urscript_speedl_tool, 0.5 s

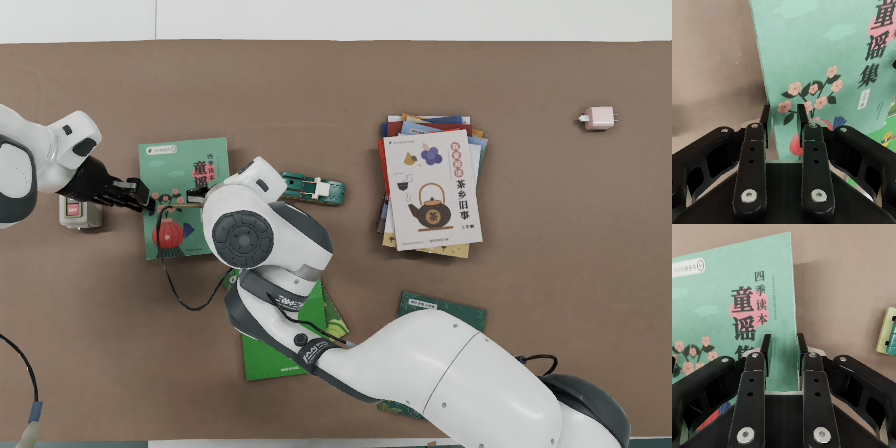R -209 802 153, -31 89 35, 95 31 5, 26. L -358 794 123, 35 91 -20, 93 -36 0, 26. Camera 861, 0 99 11, 100 0 0

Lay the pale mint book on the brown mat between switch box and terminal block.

speedl(in_tool([-0.005, 0.013, 0.020, -0.02, 0.00, 0.00]), a=5) # right
rq_move(178) # right
speedl(in_tool([0.006, -0.008, 0.020, 0.00, 0.00, 0.00]), a=5) # left
rq_move(179) # left
